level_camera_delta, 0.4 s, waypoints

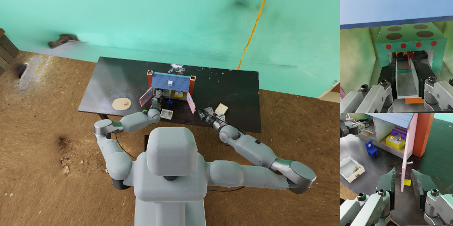R 206 1083 598, -38 50 78, 90 0 44, 23. L -65 1203 862, 14 25 96, 99 0 -14, 18. Camera 1274, 0 88 47, 100 -1 0

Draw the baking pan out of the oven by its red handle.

R500500500500500500501 L511504492500502500506
